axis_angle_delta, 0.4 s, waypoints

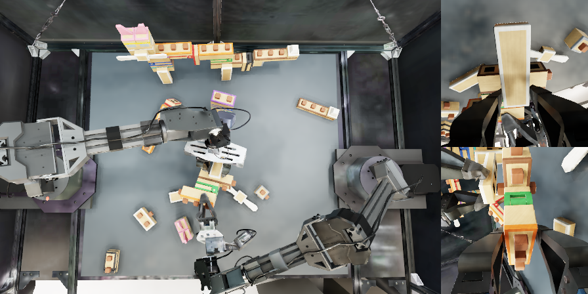R -59 30 97, 92 8 -39, -39 -4 -92, 31. L 15 0 116, -39 -6 -92, -23 -96 16, 31. Camera 0 0 850, 11 -2 -99, 0 -100 2

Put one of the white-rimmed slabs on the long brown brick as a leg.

right position: 0.0 0.0 0.1; rotation: 0.92 0.38 -0.06 0.3; gripper: 0.0
left position: -0.4 0.2 -0.9; rotation: 0.62 0.08 -0.78 0.5; gripper: 0.0
